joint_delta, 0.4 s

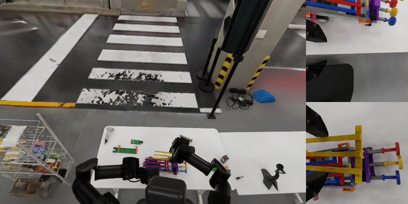R joints -50 -31 62 -100 -160 -65 -78, 466 -119 162, 2 22 -98, -99 16 1, 69. L joints -66 49 -98 -126 44 48 -14, 280 17 124, -2 -51 -86, -100 4 0, 34. Camera -95 78 1398, 69 -4 -72, -2 -100 3

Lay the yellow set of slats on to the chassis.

R497526533464499474517459 L500500500500500500500499
